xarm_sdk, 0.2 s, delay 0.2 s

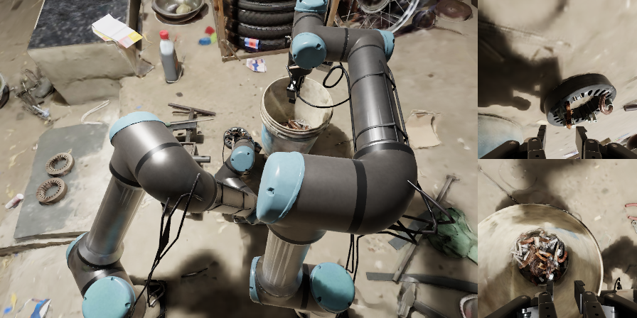R 566 -266 328, 0 0 -100, -87 50 0, 30. L 619 -110 55, 78 -9 -62, 37 87 33, 40. Camera -120 -47 1004, 56 -2 -83, -7 -100 -2
right.set_servo_cartesian([566.3, -266.1, 328.2, -179.9, -0.1, -120.0])
right.set_gripper_position(288)
left.set_servo_cartesian([618.7, -109.7, 55.2, 152.1, 45.0, 136.5])
left.set_gripper_position(389)

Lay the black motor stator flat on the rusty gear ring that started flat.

right.set_servo_cartesian([566.3, -266.2, 328.0, -179.9, -0.1, -120.0])
right.set_gripper_position(283)
left.set_servo_cartesian([607.9, -101.3, 61.3, 145.1, 23.3, 126.6])
left.set_gripper_position(385)
